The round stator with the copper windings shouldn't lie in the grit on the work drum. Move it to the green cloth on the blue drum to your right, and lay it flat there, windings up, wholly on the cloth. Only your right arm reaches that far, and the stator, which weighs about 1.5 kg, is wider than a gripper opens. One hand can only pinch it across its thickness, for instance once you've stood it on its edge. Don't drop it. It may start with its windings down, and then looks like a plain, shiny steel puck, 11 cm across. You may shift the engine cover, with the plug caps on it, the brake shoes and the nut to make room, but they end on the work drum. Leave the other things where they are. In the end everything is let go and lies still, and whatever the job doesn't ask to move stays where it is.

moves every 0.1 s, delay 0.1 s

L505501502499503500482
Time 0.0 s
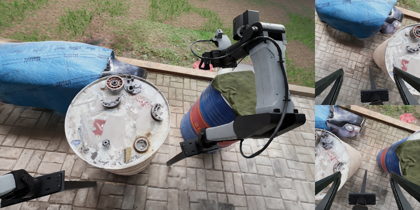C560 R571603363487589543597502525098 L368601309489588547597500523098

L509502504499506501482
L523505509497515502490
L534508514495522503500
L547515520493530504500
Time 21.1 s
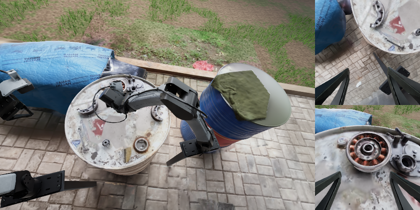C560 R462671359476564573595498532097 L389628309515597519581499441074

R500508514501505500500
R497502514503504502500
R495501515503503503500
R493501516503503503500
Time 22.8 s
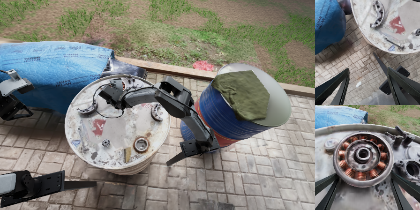C560 R462675366481565573596497527097 L389628309515597519581499441075

R498496504
R499497502
hold
hold
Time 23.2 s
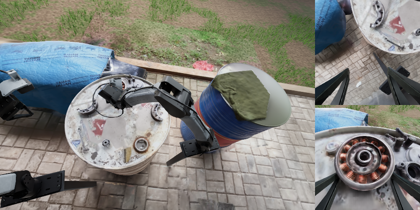C560 R461674367480564574596498527097 L389628309515597519581499441075

hold
R500500503
R499499506
R499500507
R500501508
R501502506
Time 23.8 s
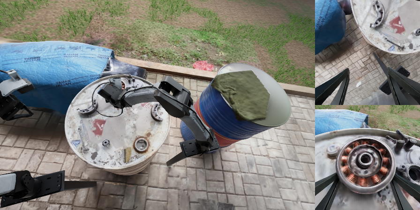C560 R461674368480564574596498527098 L389628309515597519581499441075

R501502505
R501501505
R501501505
R501502505
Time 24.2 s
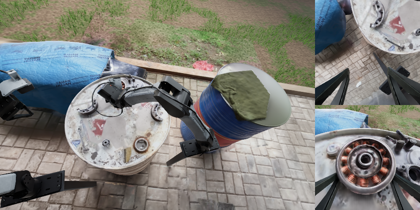C560 R461674368481564574596498527098 L389628309515597519581499441075

R501502505
R501501505
R501501505
R501501505500500500462
R501501505500500500462
R501501505500500500463
R501501505500500500463
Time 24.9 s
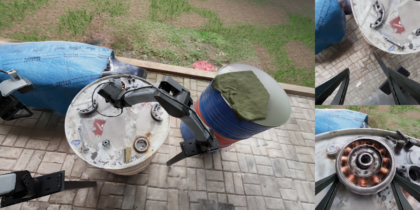C560 R461674368481564574596498527098 L389628309515597519581499441075

R501501505500500500463
R504494498
R506488492499499499490
R506487490
R506488487
R504484480
R502481472
R505479464
R507477454
R510477447499493499490
R511477445500487500490
R511477451500480500465
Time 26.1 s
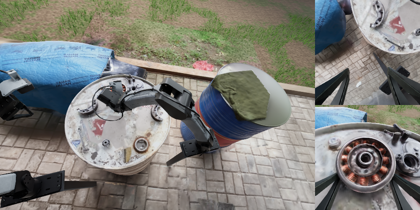C560 R463674360482565574596497527095 L389628309515597519581499441075

R507476459501476501467
R504476468501473502468
R502476472501472503469
R500475474501470504469
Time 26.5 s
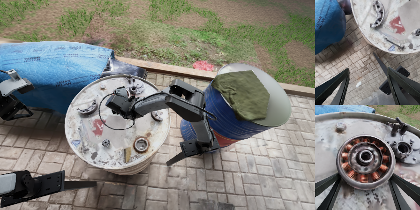C560 R470674351470566569590495543092 L389628309515597519581499441075

R500475476501470505490
R501475478501469505490
R501475479501469506490
R502476480501469507490
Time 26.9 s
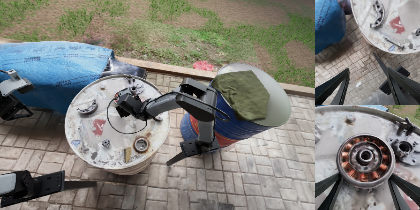C560 R475674348457568559578495562090 L389628309515597519581499441075

R503477480501468507490
R503479480500470508476
R501482483500472509500
R500486480500476508500
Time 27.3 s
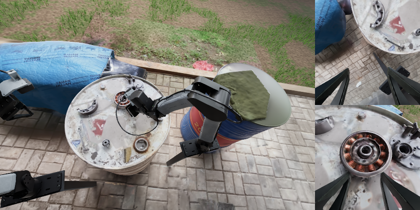C560 R480672346444568547562496579061 L389628309515597519581499441075

R500500500500500500500
R500500500500500500500
hold
R502500495
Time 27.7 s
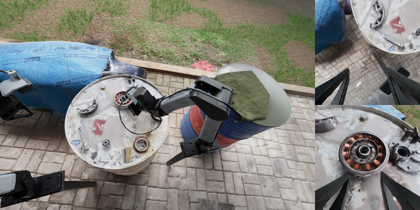C560 R481671348441567545557495582061 L389628309515597519581499441075

R501500494
R501502494498495503538
R501504495498492505538
R499507494497490507520
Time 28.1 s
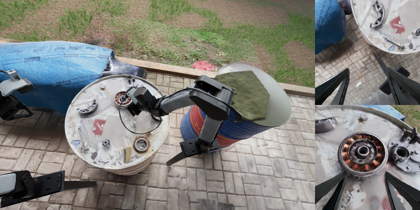C560 R481671349440566546557495582088 L389628309515597519581499441075

R496509489496488507500
R489506488497489506500
R485501489497491505500
R484498490498493504500
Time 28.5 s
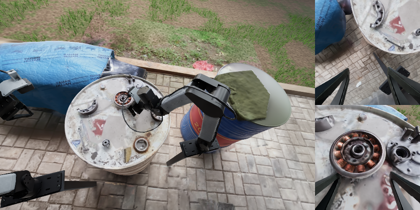C560 R482674351436564543554498584097 L389628309515597519581499441075

R483495493498494504500
R483494494498494504500
R483494495498495503500
R483493497499496503500
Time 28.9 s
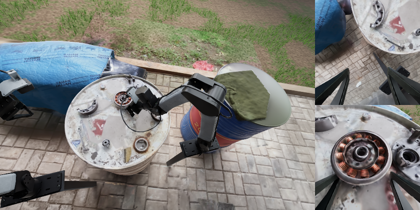C560 R479676351435565540551499586098 L389628309515597519581499441075

R484492498499497503500
R485491499500498504500
R487491500500499504500
R490491499500499504500
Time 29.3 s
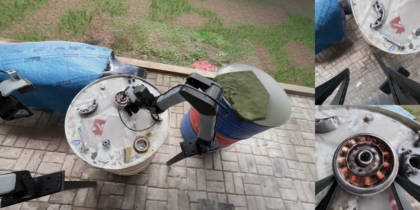C560 R476676351434565537549500587098 L389628309515597519581499441075

R491491499500499504500
R491491499500499504500
R491491499500499504500
R492491499500499504500
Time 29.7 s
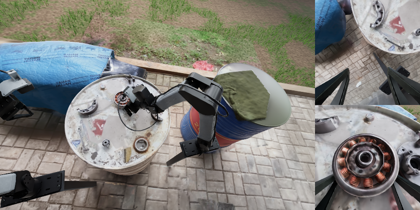C560 R475676351434565537549500587098 L389628309515597519581499441075

R492491499500499504500
R492491499500499504500
R492491499500499504500
R492491498500499504462
R492491499500499504462
R492491499500499504463
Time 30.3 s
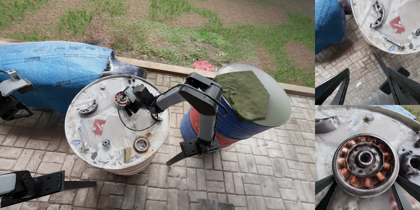C560 R475676351434566537549500587098 L389628309515597519581499441075

R492491499500499504490
R492491499500499504490
R496494496500498501490
R500497494500497497490
R500494495502496492490
R499490496504494487490
R498485497507492481490
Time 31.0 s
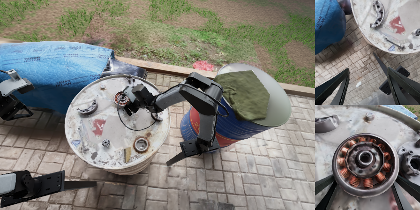C560 R475676351436568536549500587098 L389628309515597519581499441075

R499481499510490477490
R498478499514489475490
R497476499516489475490
R495475498516488476490
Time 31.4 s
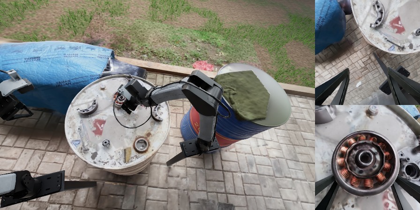C560 R474673352449579535542487590097 L389628309515597519581499441075

R494475498516488476490
R492476497516487477490
R491476496516487477490
R490477494516487478490
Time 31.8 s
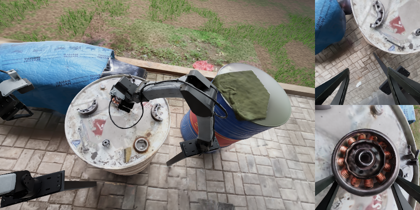C560 R473670353466585541528467590096 L389628309515597519581499441075

R488477493517487478490
R487479491517487479490
R487480490517487479490
R486482489516488480490
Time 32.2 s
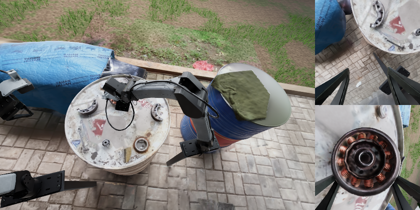C560 R470666353482584551509450586096 L389628309515597519581499441075

R486484488516488480490
R486487486516488480490
R486489485517488480490
R486492484517489480490
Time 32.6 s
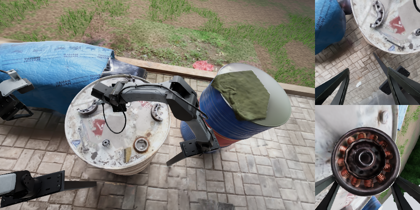C560 R466663352494578562489438577096 L389628309515597519581499441075

R486495484516489480490
R487498483516489480490
R488501482516490481490
R489503482516490481490
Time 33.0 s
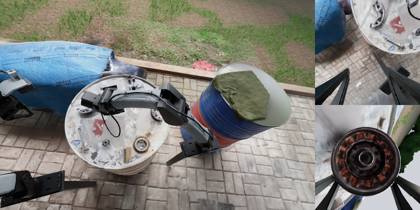C560 R462661350502566575468429563096 L389628309515597519581499441075

R490505482516490481490
R491506482515491482490
R493507483513492484490
R496508485509494487490
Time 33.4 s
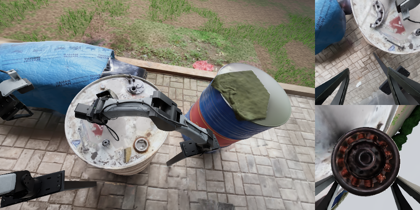C560 R459660346505550587450426545096 L389628309515597519581499441075

R498508488505496491490
R500507490501497494490
R501507491499498496490
R502506492498499497514
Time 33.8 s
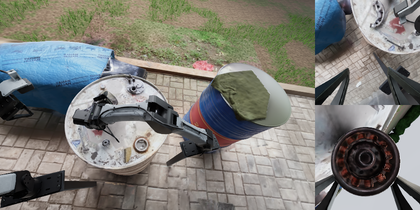C560 R457660345505542591443427537096 L389628309515597519581499441075

R502505492498499497500
R504496486492503508500
R508487479485507518500
R510484478477511529500
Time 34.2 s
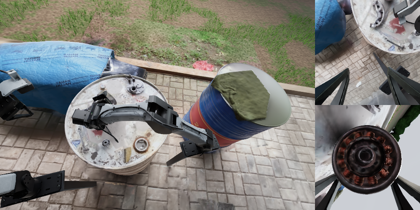C560 R457660345505543590448424539097 L389628309515597519581499441075

R510479478472514538500
R510481482469516543500
R508487485468517546500
R505496489467518548500
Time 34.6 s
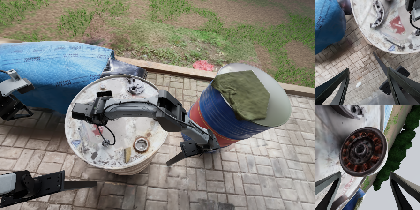C560 R458655341496562578481423561098 L389628309515597519581499441075

R501500488466517549500
R496499486466516550472
R491494484467516552472
R488490484468516553485
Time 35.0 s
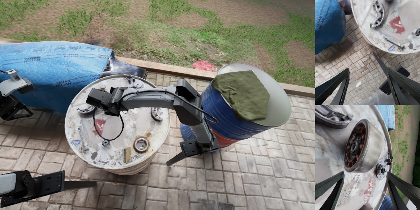C560 R462657342480577560525444579078 L389628309515597519581499441075

R486488484468515553500
R486487484474511544500
R485485485479508536500
R485483484486503525500
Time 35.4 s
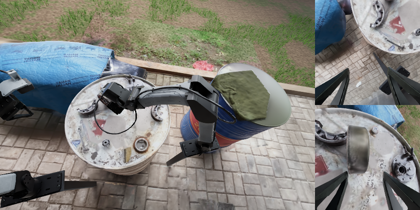C560 R463658342456577547556482581070 L389628309515597519581499441075

R489484485491500516500
R494485487494499510500
R498488488495498507500
R501489488496498505500
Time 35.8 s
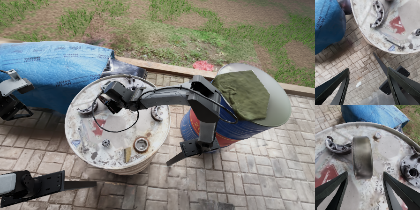C560 R459657342447573544560495580070 L389628309515597519581499441075

R502490488496498504500
R502491490497498503500
R500495493498498502500
R501501495
